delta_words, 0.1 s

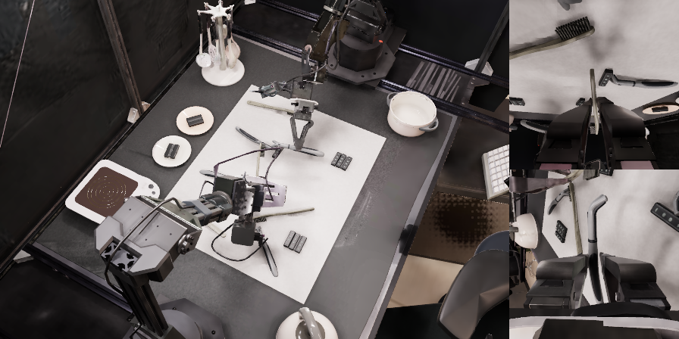R 103 909 684, -19 62 -76, 1 77 63, 10. L 5 930 590, 11 76 64, -99 0 16, 3. Camera 989, 0 83 56, 100 0 0

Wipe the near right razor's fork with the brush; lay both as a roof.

R right 0 close 10 L right 12 up 3 away 4 tipaway 1 cw 1 tipright 1 close 3
